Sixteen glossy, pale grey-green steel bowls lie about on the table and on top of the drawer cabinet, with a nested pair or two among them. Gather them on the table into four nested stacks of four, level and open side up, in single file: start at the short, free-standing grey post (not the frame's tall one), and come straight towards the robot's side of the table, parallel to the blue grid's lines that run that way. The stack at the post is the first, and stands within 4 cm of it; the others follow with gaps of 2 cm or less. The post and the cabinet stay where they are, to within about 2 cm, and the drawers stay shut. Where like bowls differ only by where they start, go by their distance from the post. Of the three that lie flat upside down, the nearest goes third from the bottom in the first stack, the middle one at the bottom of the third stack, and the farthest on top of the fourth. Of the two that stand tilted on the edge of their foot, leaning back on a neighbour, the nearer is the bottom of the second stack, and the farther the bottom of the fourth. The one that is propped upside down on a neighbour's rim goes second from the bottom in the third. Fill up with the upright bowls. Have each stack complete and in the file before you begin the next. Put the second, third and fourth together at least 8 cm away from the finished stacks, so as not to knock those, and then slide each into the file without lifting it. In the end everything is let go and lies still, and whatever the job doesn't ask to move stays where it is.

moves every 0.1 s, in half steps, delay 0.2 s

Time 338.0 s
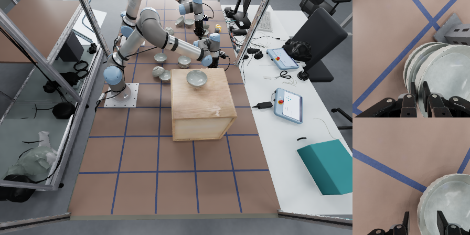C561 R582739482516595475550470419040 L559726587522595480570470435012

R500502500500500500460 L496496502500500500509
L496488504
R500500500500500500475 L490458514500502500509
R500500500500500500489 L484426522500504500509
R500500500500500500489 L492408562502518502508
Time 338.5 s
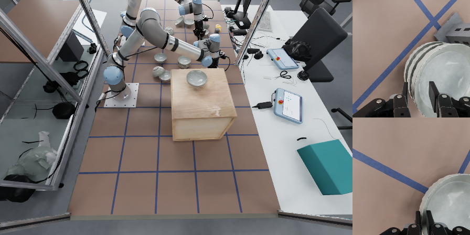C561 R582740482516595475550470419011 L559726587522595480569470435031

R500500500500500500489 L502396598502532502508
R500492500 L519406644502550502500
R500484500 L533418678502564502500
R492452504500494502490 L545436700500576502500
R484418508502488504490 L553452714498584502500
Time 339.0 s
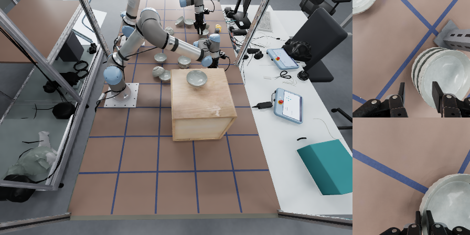C561 R582740482516595475550470419011 L559715598518596478562471427039

R450394528504474504490 L557468722496590502500
R416380546504460506490 L561478724494592500500
R372390568506442510490 L561492726492590498500
R342400585506430512490 L563502726490588498500
R322416597506418512490 L555528698488576498500
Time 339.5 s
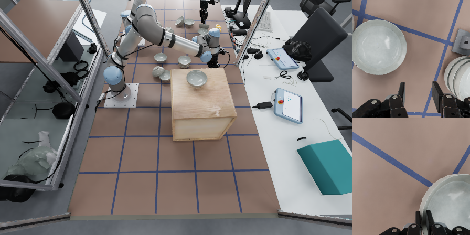C561 R577729484516596477558472423011 L567708629506596472525471408039

R312426605508410510490 L549552672490566498500
R314434619508402508490 L532570614492546498500
R320436633508396506490 L518580564494532498500
R353436657508392504490 L508568528496518500500
R383434676508390502490 L502554508498510500500
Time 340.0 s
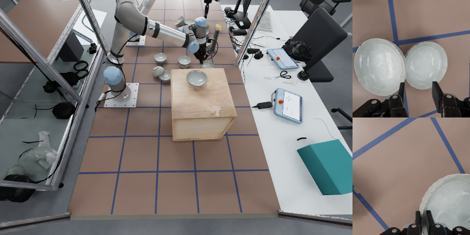C561 R552717499517598488586479454011 L575713657496594467489466406039

R437432694508390498490 L500536502
R481432704508390496490 L500522500
R531436706508394492490 L498512500
R567442706506396490490 L498506500
R593452704506402488490
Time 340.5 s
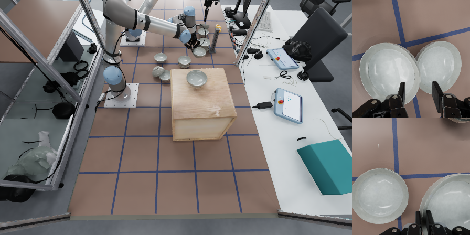C561 R537707528519598504597481512011 L576721659494594466484465408039

R609460700506406486490
R611486690504416486490
R609510678504424486490
R583540638504440488490
R560562600502456492490
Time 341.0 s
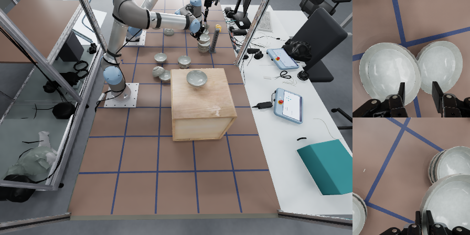C561 R551701555520597515581475552011 L576721659494594466483465408039

R534560562502472494490
R520550536502484496490
R510532518500492498490
R504518510
R502508506
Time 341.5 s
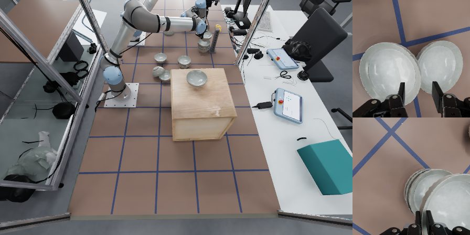C561 R559709569520596521567471568011 L576721659494594466483465408039

R500502504
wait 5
R502510498
R504520496
R504538496
R504554494500502500490
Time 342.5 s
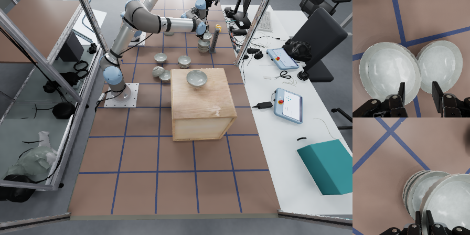C561 R560711570520596521566471569011 L576721659494594466483465408039

R502556494
R502556494
R500546496
R500536496
R500526496500502500521
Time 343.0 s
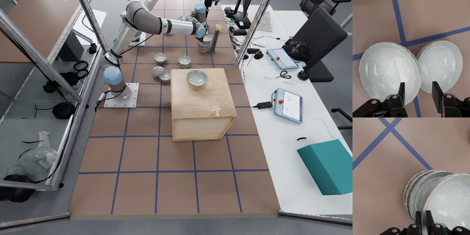C561 R560717570521596521566470569011 L576721659494594466483465408039

R500518496500500500521
R500512496500500500521
R500508496500500500521
R500506496500500500512
R500506496
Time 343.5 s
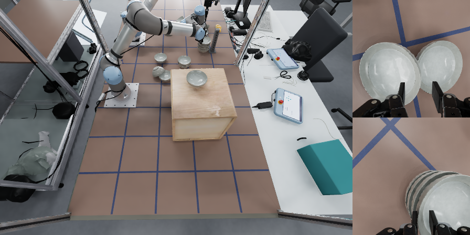C561 R560720570521595521566470569025 L576721659494594466483465408039

R500504498
hold
hold
hold
hold
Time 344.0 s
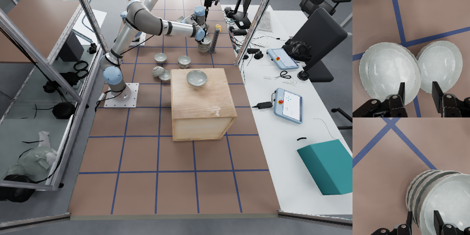C561 R560721569521595521566470569031 L576721659494594466483465408039

hold
R498492498 L502514494
R496484496 L502528490
R490452484498500502508 L500546484
R484420470498500502508 L498562478
R478388428496500504508 L496558480
R474366390492500506508 L496550482
R471362350490500508500 L496536488
R471360324488500510500 L498524492
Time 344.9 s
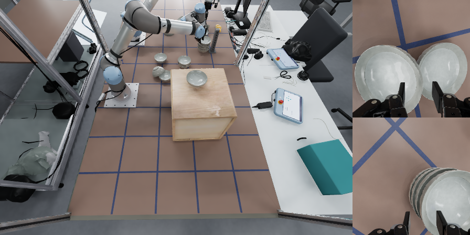C561 R558712564520596520567472569039 L576727657494594466483466408039

R473366306486500512500 L498514494500500502460
R473372296486500514500 L498510496500500502460
R475376290484500516500 L498506498500500502460
R475380288482500516500 L498506498500500502461
R475384284482500516500 L498504500500500502477
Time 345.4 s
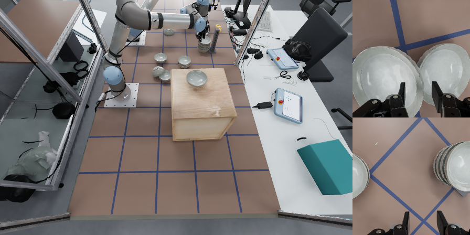C561 R555692537513598513568481571039 L576730656494594466483465408022

R475384284482500516500 L500502500500500500490
R477384282482500518500 L498502500500500500490
R477386282480498518500 L498502500500500500490
R477388280480498518500 L498494500
R477388280480498518500 L500488500
